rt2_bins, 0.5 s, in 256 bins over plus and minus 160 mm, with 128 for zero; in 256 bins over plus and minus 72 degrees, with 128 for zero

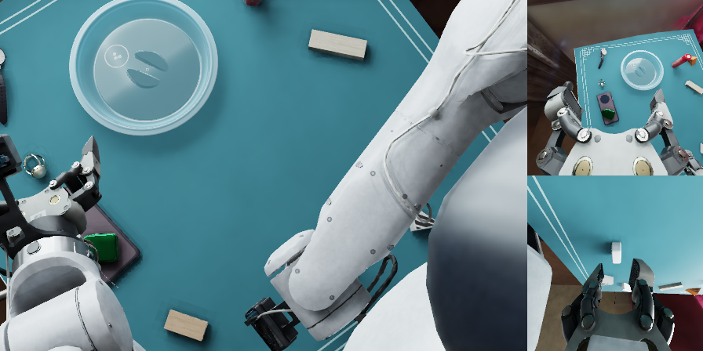R 167 8 63, 1 -17 -98, 100 6 0, 46. L 454 226 282, 80 -16 -58, -18 -98 3, 121. Camera 197 97 1015, 13 -10 -99, -59 -81 0

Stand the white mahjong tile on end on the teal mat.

0 129 128 101 128 128 130 167 128 128 128 128 128 128 0
